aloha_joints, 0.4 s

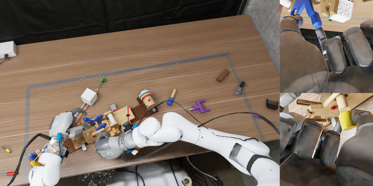R joints -22 -28 -59 -115 -121 53 -5, 397 163 77, 73 26 -63, 29 -95 -6, 21, tips -60 -148 231, -57 -177 232, -30 -145 134, -9 -147 131, 10 -153 122. L joints 80 31 -8 -115 29 -6 -15, 489 215 130, 27 -59 -76, 94 33 8, 28, tips -61 149 223, -60 187 225, -30 153 127, -9 155 123, 10 161 115. Camera 47 80 1131, 46 -9 -88, -19 -98 0
[1.396, 0.541, -0.139, -2.014, 0.509, -0.111, -0.254, 0.30, -0.061, 0.149, 0.223, -0.060, 0.187, 0.225, -0.030, 0.153, 0.127, -0.009, 0.155, 0.123, 0.010, 0.161, 0.115, -0.380, -0.489, -1.033, -2.003, -2.117, 0.919, -0.092, 0.22, -0.060, -0.148, 0.231, -0.057, -0.177, 0.232, -0.030, -0.145, 0.134, -0.009, -0.147, 0.131, 0.010, -0.153, 0.122]

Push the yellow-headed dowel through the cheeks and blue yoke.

[1.398, 0.541, -0.142, -2.016, 0.507, -0.108, -0.256, 0.33, -0.061, 0.149, 0.223, -0.060, 0.186, 0.225, -0.030, 0.153, 0.127, -0.009, 0.155, 0.123, 0.010, 0.161, 0.115, -0.369, -0.482, -1.036, -1.984, -2.123, 0.915, -0.105, 0.00, -0.060, -0.148, 0.231, -0.057, -0.177, 0.232, -0.030, -0.145, 0.134, -0.009, -0.147, 0.130, 0.010, -0.154, 0.122]
